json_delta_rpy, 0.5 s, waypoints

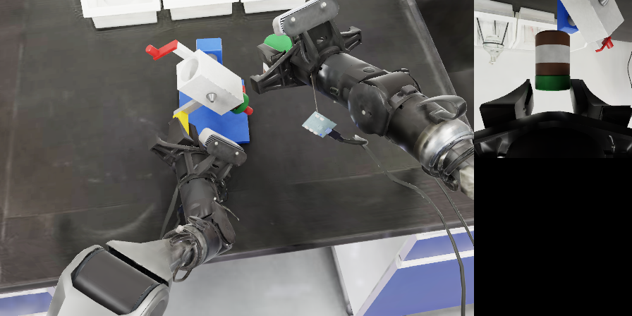R 535 -84 265, 84 36 -40, -40 92 0, 40. L 543 72 78, 99 9 -13, 3 68 74, 20. Camera 13 50 819, 52 -7 -85, -14 -99 0

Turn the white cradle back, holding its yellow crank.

{"right": {"rotation": {"roll": -0.1, "pitch": 0.0, "yaw": 0.0}, "grip": 0.00}, "left": {"position": {"x": -0.7, "y": 20.8, "z": 37.6}, "rotation": {"roll": 37.0, "pitch": -3.7, "yaw": -16.6}, "grip": 0.19}}
